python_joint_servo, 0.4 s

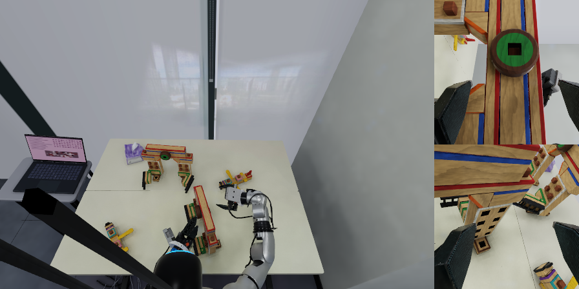R joints -65 -49 20 37 24 -2 76, 383 -114 202, 34 85 -41, 91 -18 38, 69. L joints -17 12 -40 -52 -86 -17 53, 263 -16 207, 87 -50 0, 0 0 100, 81. Camera -62 -68 1000, 68 -4 -73, -3 -100 2
right.servo_j([-1.137, -0.857, 0.341, 0.645, 0.425, -0.029, 1.329])
right.gripper.move(0.069)
left.servo_j([-0.290, 0.216, -0.697, -0.906, -1.508, -0.303, 0.920])
left.gripper.move(0.081)

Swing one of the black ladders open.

right.gripper.move(0.070)
left.servo_j([-0.285, 0.219, -0.703, -0.916, -1.501, -0.302, 0.924])
